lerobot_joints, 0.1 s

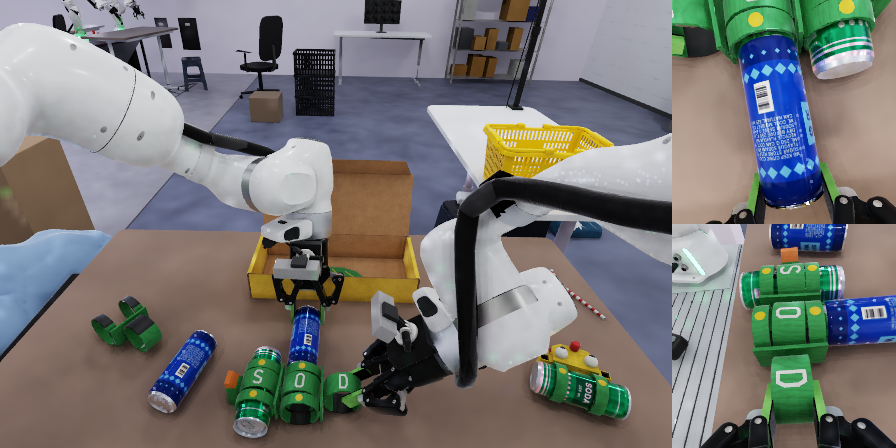R joints 50 -7 -2 -157 108 148 -139, 257 -23 42, 0 78 -63, 100 0 -1, 34. L joints 2 28 -41 -109 5 114 144, 418 63 32, -36 1 -93, 3 100 0, 53. Camera -113 2 595, 84 1 -54, 2 -100 1
{"right_j1.pos": 50.3, "right_j2.pos": -6.6, "right_j3.pos": -2.2, "right_j4.pos": -157.5, "right_j5.pos": 108.1, "right_j6.pos": 147.7, "right_j7.pos": -138.9, "right_grip.pos": 39, "left_j1.pos": 2.2, "left_j2.pos": 28.2, "left_j3.pos": -40.8, "left_j4.pos": -109.4, "left_j5.pos": 5.3, "left_j6.pos": 114.0, "left_j7.pos": 143.7, "left_grip.pos": 61}

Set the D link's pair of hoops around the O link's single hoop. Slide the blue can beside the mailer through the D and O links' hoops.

{"right_j1.pos": 50.2, "right_j2.pos": -6.6, "right_j3.pos": -2.3, "right_j4.pos": -157.3, "right_j5.pos": 108.3, "right_j6.pos": 147.7, "right_j7.pos": -138.9, "right_grip.pos": 0, "left_j1.pos": 2.8, "left_j2.pos": 25.7, "left_j3.pos": -42.1, "left_j4.pos": -113.3, "left_j5.pos": 3.4, "left_j6.pos": 115.6, "left_j7.pos": 143.4, "left_grip.pos": 15}
